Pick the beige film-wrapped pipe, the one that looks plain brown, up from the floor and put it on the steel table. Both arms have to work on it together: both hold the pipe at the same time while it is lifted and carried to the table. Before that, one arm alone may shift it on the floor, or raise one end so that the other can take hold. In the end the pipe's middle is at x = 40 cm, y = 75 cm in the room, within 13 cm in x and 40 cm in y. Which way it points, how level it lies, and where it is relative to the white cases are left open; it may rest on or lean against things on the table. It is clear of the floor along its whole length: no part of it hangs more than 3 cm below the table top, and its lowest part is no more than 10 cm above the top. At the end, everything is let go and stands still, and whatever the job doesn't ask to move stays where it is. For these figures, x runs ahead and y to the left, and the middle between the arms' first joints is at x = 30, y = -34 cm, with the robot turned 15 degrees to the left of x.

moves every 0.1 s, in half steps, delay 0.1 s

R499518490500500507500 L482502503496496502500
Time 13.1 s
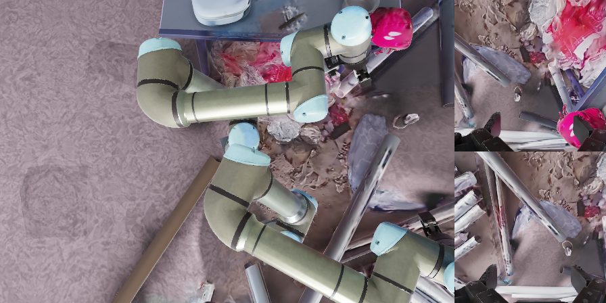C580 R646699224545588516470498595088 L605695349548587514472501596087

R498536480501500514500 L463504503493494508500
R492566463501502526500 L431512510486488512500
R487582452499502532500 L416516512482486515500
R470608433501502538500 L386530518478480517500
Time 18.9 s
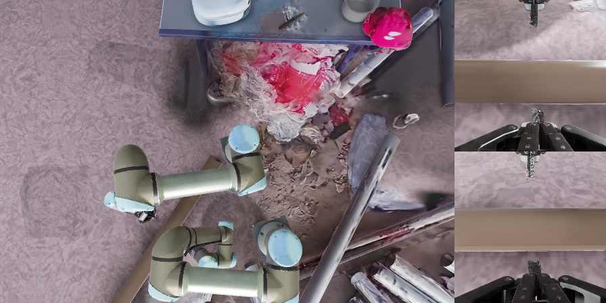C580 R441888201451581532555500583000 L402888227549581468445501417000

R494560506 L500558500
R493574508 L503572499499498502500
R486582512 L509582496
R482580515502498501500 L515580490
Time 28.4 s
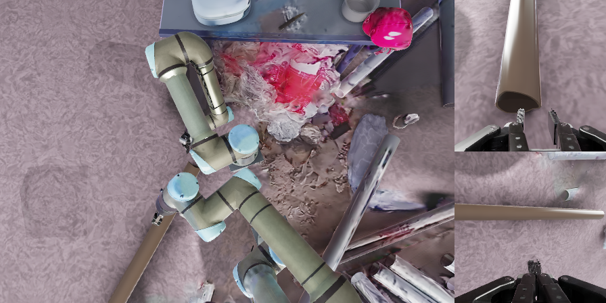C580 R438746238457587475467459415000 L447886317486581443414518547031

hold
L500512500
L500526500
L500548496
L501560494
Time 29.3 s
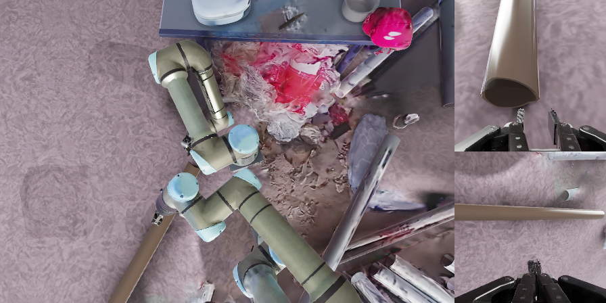C580 R438746238457587475467459415000 L447902315485582444414517548031

L483542466
L483528466
L486512473
L488508477
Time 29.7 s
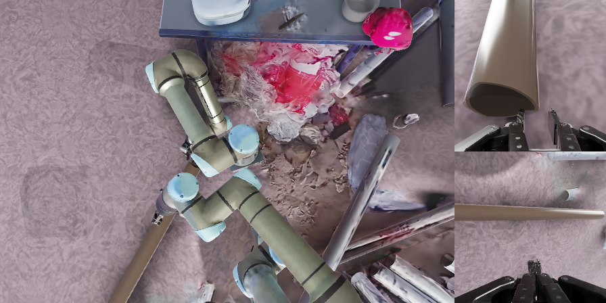C580 R438746238457587475467459415000 L444908309485582444414517547031

L491504483
L492502486
L495500492
L498500496
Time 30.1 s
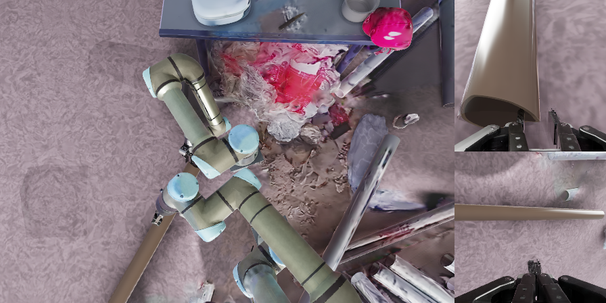C580 R438746238457587475467459415000 L443908307485582444414517548031

L500500500501500498468
L500500500501500498468
L500500500501500498469
L499500502502500501484
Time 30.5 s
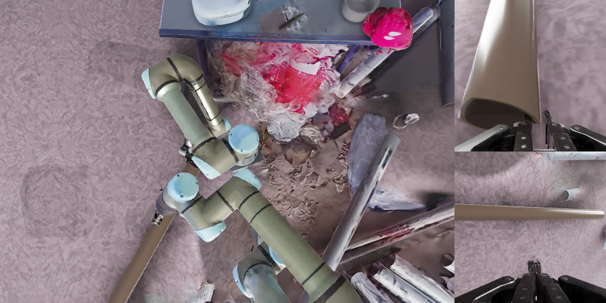C580 R438746238457587475467459415000 L443908306486582444414518548012

L497500501502500501487
L497500501500500500488
L500502500500500500488
hold
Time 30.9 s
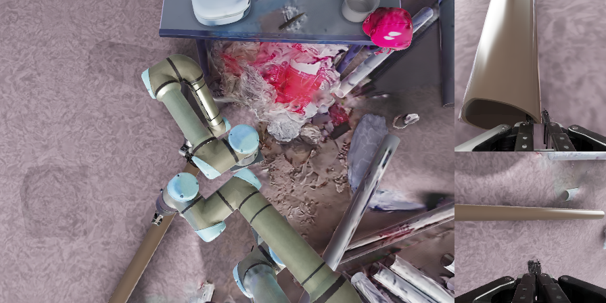C580 R438746238457587475467459415000 L443908306486582444414517548012

hold
hold
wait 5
R505498503 L500490504
R509496505 L498482508501500498490
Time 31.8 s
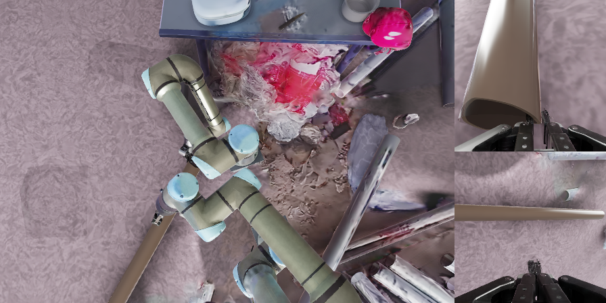C580 R438747238457587475467459415000 L443908306485582445414517548012

R517494510498502499500 L496464514500500496490
R521490512 L496454519501500494490
R528486519497506501500 L496436526502498492490
R533482522497506501500 L495428527503498490490
